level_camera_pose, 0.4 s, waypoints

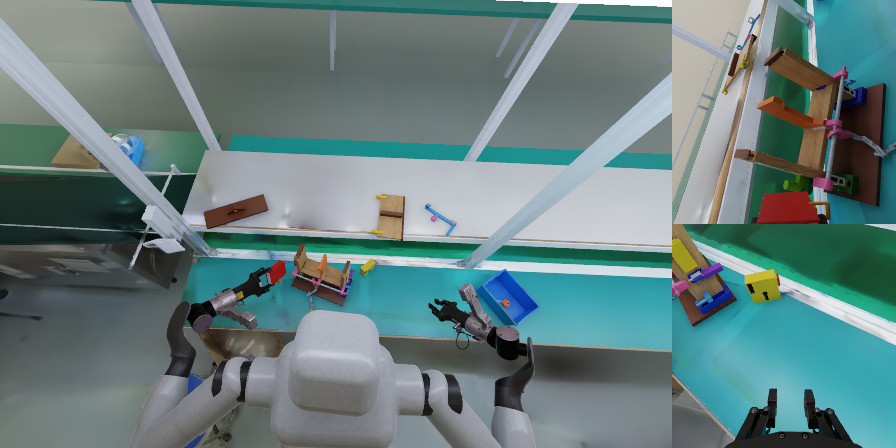R 379 1033 244, -53 62 58, 81 18 55, 26. L -227 989 327, 72 35 60, 7 82 -57, 56. Camera 1196, 1 87 49, 100 -2 0
R595758311447562558581518555026 L443747332572535560507582443056

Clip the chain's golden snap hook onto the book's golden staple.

R591758313444560557579519558026 L443747332572535560507582443015
